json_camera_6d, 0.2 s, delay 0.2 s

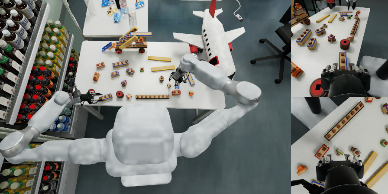R 196 -100 1231, -17 34 93, -71 -70 13, 47. L -321 4 1237, 67 0 74, 33 89 -30, 41. Camera 1216, -1 -32 -95
{"right": {"position": [0.196, -0.100, 1.231], "rotation": [-0.687, 0.635, -0.354, -0.708, -0.695, 0.127], "gripper": 0.047}, "left": {"position": [-0.321, 0.004, 1.237], "rotation": [0.663, -0.449, -0.599, 0.334, 0.894, -0.299], "gripper": 0.041}}

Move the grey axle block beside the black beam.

{"right": {"position": [0.165, -0.121, 1.230], "rotation": [-0.483, 0.835, -0.264, -0.873, -0.482, 0.072], "gripper": 0.047}, "left": {"position": [-0.321, 0.004, 1.237], "rotation": [0.663, -0.449, -0.599, 0.335, 0.894, -0.299], "gripper": 0.041}}
